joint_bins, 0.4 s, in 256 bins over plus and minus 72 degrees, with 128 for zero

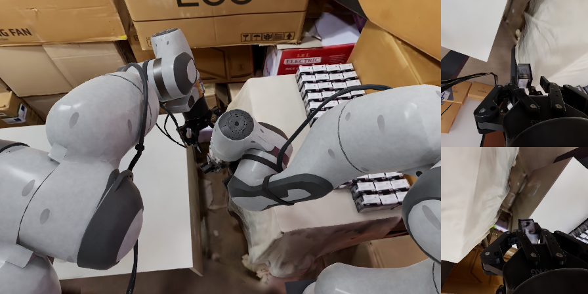R joints -35 16 61 -146 -39 160 32, 416 -49 288, 15 9 -98, -48 88 0, 32. L joints -44 30 21 -103 -35 107 147, 471 -19 328, -44 -24 -87, 48 -88 0, 59. Camera 71 -22 1136, 43 -4 -90, -8 -100 0

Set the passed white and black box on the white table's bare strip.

128 128 128 128 128 128 128 1 127 129 125 122 126 135 129 175
